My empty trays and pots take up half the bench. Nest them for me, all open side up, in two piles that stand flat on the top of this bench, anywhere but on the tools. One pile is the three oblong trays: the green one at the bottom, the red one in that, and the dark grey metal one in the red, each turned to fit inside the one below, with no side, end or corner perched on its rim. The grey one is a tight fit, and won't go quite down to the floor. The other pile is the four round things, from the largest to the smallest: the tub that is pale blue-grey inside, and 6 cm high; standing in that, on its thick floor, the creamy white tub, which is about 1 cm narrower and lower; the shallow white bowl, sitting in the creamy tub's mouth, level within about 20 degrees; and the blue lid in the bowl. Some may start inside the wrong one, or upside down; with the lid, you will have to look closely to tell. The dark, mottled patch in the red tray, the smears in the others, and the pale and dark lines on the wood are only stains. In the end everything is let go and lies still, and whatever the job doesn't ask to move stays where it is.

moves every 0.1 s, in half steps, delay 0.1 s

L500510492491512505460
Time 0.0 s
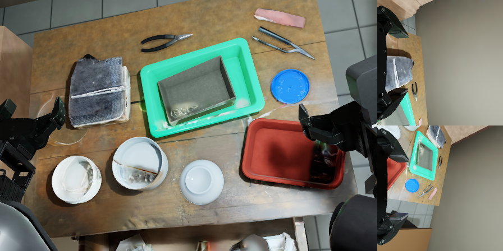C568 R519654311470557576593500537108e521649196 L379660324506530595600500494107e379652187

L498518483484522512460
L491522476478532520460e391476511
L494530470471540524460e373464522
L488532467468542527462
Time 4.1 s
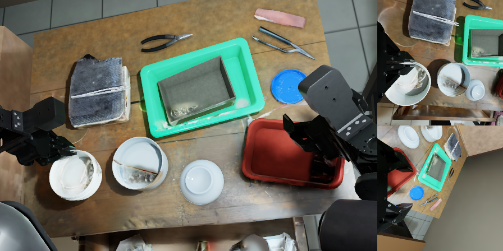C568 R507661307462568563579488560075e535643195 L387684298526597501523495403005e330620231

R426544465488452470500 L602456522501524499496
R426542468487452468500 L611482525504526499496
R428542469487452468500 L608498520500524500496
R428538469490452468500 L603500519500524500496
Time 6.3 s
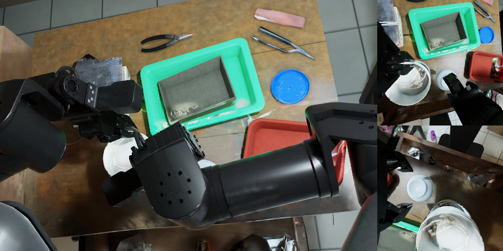C568 R454691283500600500455500589075e529625271 L423680305525597495494496400005e350624254

L495542494
L497544494
L500538494
L500530494
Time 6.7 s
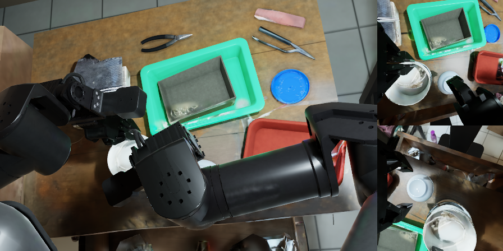C568 R454691283500600500455500589075e529625271 L422687305525597495495496400005e350626252

L500522494
L500516494
L500510494497500500514
L500508494497500500514
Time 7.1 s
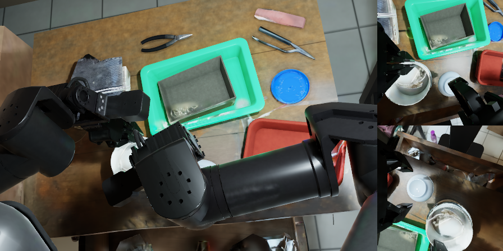C568 R454691283500600500455500589075e529625271 L422691305525597495495496400006e351627251

L502504496500500500511
L500504494
L500504494
L499504496
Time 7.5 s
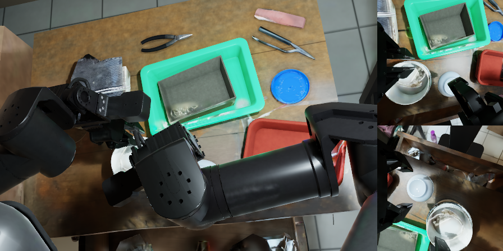C568 R454691283500600500455500589075e529625271 L422691305525597495495496400018e351627251

hold
hold
R501520501 L494482500
R501538501 L490462501
R503544497 L493456507
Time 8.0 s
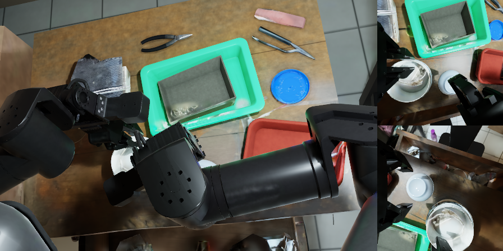C568 R454693284500600501455499589075e529626270 L421690304525597494495495400018e350627251

R500542497 L497460508
R500536497 L498474504500500500510
R500528497 L500486503500500500510
R499518499 L500494503501500499507
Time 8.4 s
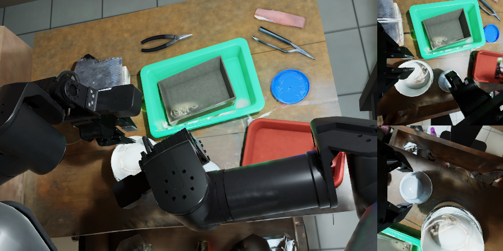C568 R455701283500600501455500589075e529629267 L421684305525597494495495400023e349625252

R499514499
R499508499
R499504499
R497500500499500501460
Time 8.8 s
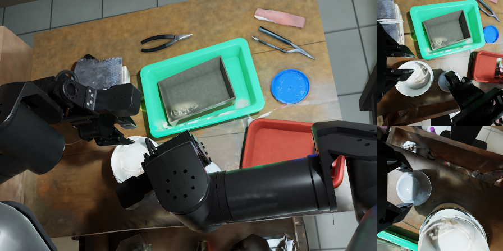C568 R455704283501600500455500589075e529630266 L420684305525597494495496400027e349624252

R497500500499500501460e502508490
R497500500500500500460e502508490
R500502497500500500460
R499502499499500501460
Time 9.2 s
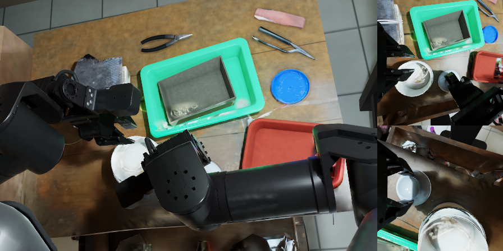C568 R455704283500600500455500589060e529631265 L421683305526597495495496400027e349624252

R500500500500500500460
hold
hold
hold
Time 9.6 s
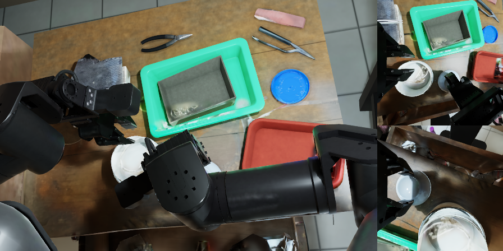C568 R455704283500600500455500589060e529631265 L421683305526597495495496400027e349624252

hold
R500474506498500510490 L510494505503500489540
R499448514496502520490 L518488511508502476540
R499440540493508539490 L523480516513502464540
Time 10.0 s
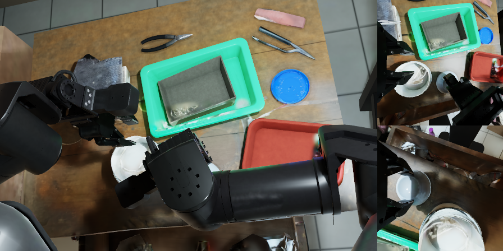C568 R455701283496600498455500589060e532631263 L422682306531595496494498400048e348626250

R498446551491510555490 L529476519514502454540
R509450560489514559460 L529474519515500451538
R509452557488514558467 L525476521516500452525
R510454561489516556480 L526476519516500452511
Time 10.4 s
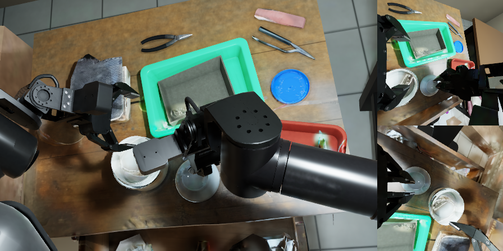C568 R453690292458590491461491592014e546629253 L430676310561579505492512401101e344630240

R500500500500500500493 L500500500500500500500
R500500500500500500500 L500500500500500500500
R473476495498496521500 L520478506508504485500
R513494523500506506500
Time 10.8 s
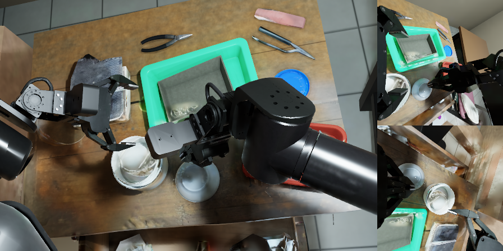C568 R452687294445583489465489593000e550628249 L432674311570571508493518402108e344632236

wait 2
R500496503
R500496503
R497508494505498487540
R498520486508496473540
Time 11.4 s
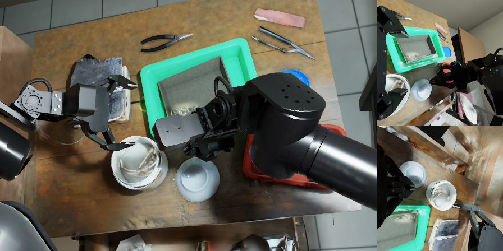C568 R453687296445583490466489594004e550628249 L432674311571570508494518402108e344633236

R491532467508492462540
R492540461510492452540
R486540458512490451540
R486538461510488452540
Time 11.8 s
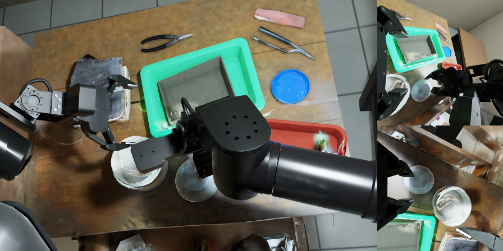C568 R454694291473596495461494592060e541630256 L432674311571570508494518402108e344633236

R491534470510490461539
R495528477510492469526
R499514487503496483513
R497504497
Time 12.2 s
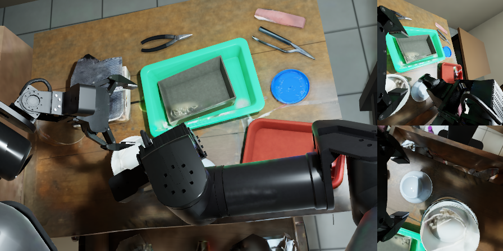C568 R452700285499600500456499590106e528630266 L432674311571570508494518402108e344633236

hold
hold
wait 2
R503522497
R504542496
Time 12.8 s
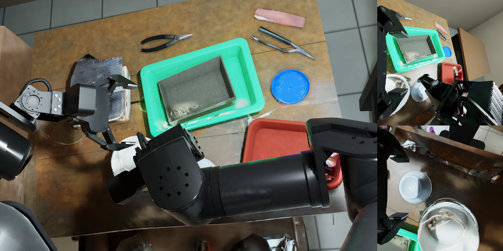C568 R452701285500600500455500589107e527631266 L432674311571570508494518402108e344633236

R502548493
R499544496
R499534499
R501528499
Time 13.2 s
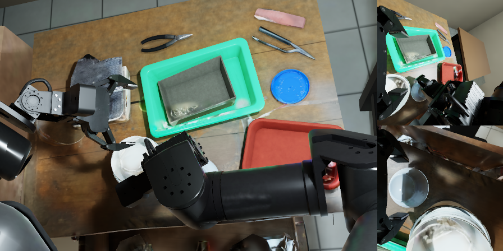C568 R453710285500600500455500589107e526633263 L432674311571570508494518402108e344633236

R499518499
R499514499
R497508500
hold
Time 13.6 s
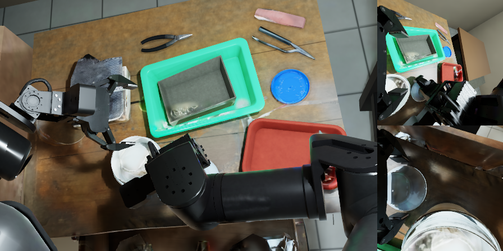C568 R453713284500600500455500589107e526635262 L432674311571570508494518402108e344633236

R497500500501500501494
R497500500501500501494
R497500500500500500488
R500502500500500500488
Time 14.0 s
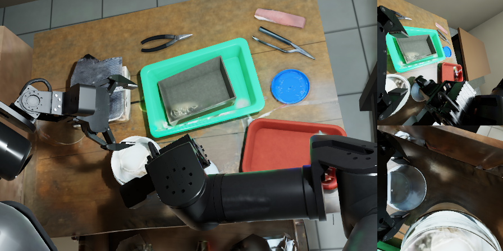C568 R452713285500600501455499589103e526635262 L432674311571570508494518402108e344633236

R501502499500500500488
R503504497500500500488
R506504497500500500488
R506504497500500500494
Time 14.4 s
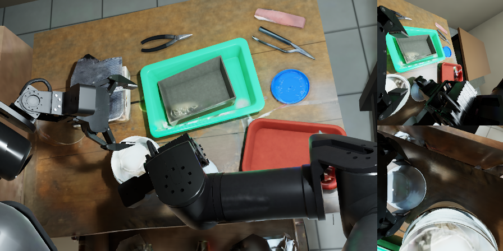C568 R452713285499600500455499589098e525635262 L432674311571570508494518402108e344633236

R506504497499500499494
R506504497499500499494
R506504497499500499504
R504504499
R504504499
R506504497
R506504497
R504502499
R504500499
R504496499
R504492499
